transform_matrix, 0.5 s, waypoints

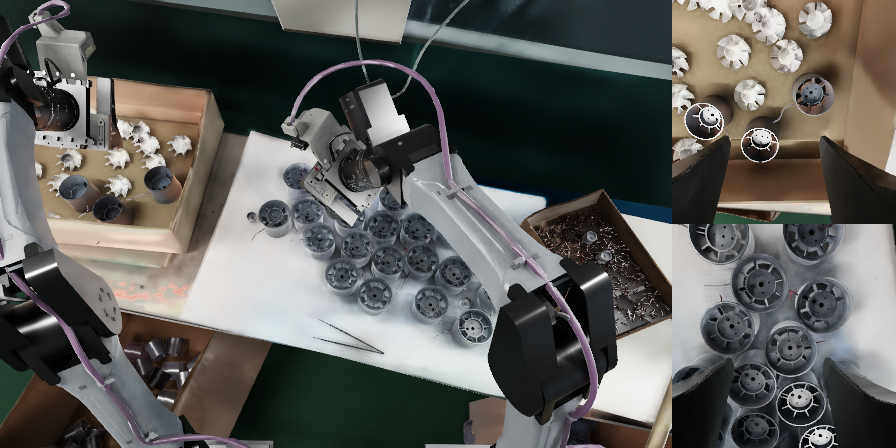R 406 22 125, 28 50 -82, 87 -49 0, 68. L 468 404 191, 56 -6 -83, -9 -100 0, 66. Camera 49 25 814, 41 1 -91, 2 -100 0
right matrix: 0.403 0.872 0.279 0.406 0.714 -0.490 0.500 0.022 0.573 -0.003 -0.820 0.125; gripper: 0.068
left matrix: 0.824 -0.095 0.558 0.468 -0.076 -0.995 -0.057 0.404 0.561 0.005 -0.828 0.191; gripper: 0.066

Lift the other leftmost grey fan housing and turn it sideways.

right matrix: 0.062 0.998 0.032 0.407 0.814 -0.069 0.577 0.139 0.578 -0.010 -0.816 0.098
left matrix: 0.825 -0.094 0.558 0.468 -0.075 -0.996 -0.057 0.404 0.561 0.005 -0.828 0.191
